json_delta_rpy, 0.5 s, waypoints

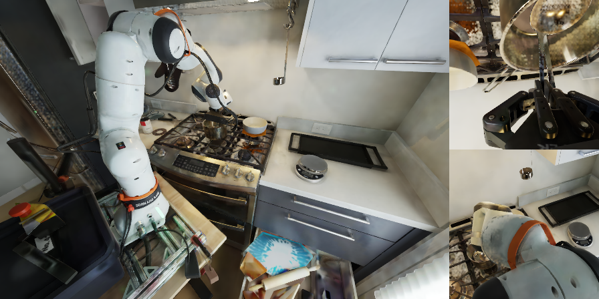R 644 215 204, 59 47 -65, -49 85 17, 10. Camera -74 -518 648, 58 57 -59, 69 -73 -2

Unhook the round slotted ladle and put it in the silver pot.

{"arm": {"position": {"x": 0.4, "y": 0.7, "z": -29.4}, "rotation": {"roll": 0.0, "pitch": -1.3, "yaw": 0.2}, "grip": 0.00}}
